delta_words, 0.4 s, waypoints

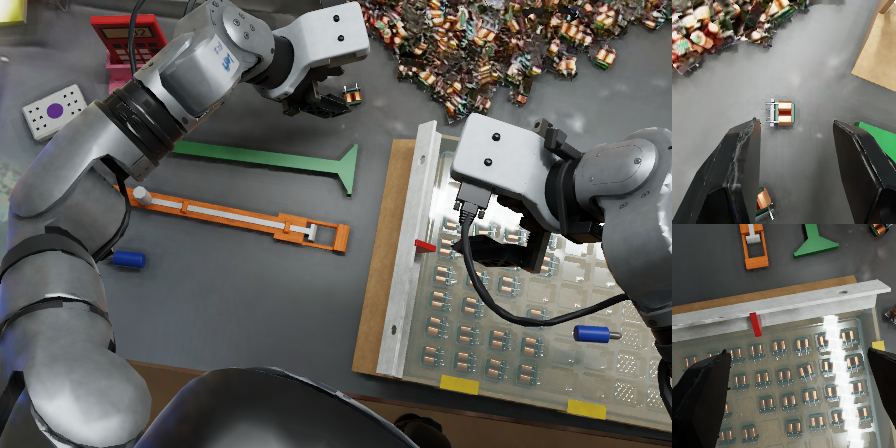R 121 582 157, -47 87 16, 33 1 94, 78. L 4 675 302, 59 80 11, 21 -2 -98, 39. Camera 724, 0 97 23, 100 0 0

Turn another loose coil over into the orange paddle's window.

R tipaway 0 open 1 L right 9 down 2 away 4 tipaway 1 ccw 1 open 1
